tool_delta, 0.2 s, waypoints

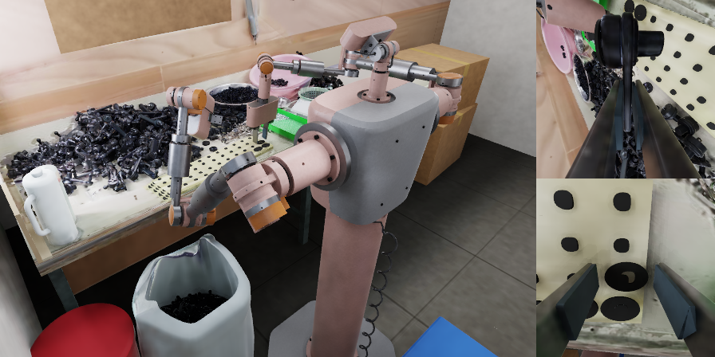R -33 706 1322, -9 99 5, 68 3 73, 46. L -185 569 1163, 24 64 73, -18 77 -62, 6. Camera 740, 0 56 83, 100 0 0

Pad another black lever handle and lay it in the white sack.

R500500500500500500500 L506507502498503502494
